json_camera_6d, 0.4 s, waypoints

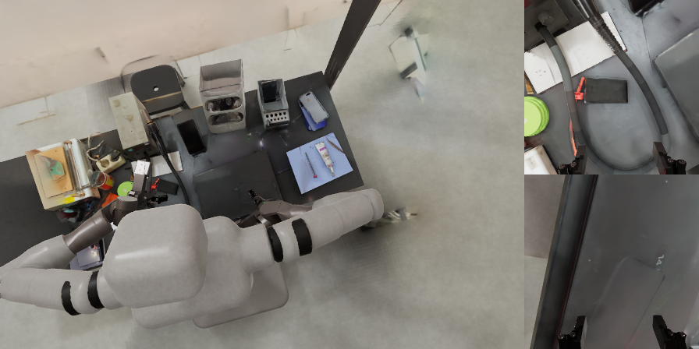R -24 105 1380, -22 -15 96, -52 -82 -25, 70. L -404 77 1272, 6 -13 99, 98 18 -4, 70. Camera 1449, 0 -21 -98
{"right": {"position": [-0.024, 0.105, 1.380], "rotation": [-0.826, 0.554, -0.104, -0.517, -0.818, -0.252], "gripper": 0.070}, "left": {"position": [-0.404, 0.077, 1.272], "rotation": [0.173, -0.975, -0.140, 0.983, 0.180, -0.039], "gripper": 0.070}}

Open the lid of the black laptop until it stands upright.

{"right": {"position": [-0.033, 0.125, 1.377], "rotation": [-0.902, 0.423, -0.084, -0.394, -0.888, -0.238], "gripper": 0.070}, "left": {"position": [-0.404, 0.077, 1.272], "rotation": [0.174, -0.975, -0.139, 0.983, 0.181, -0.039], "gripper": 0.070}}
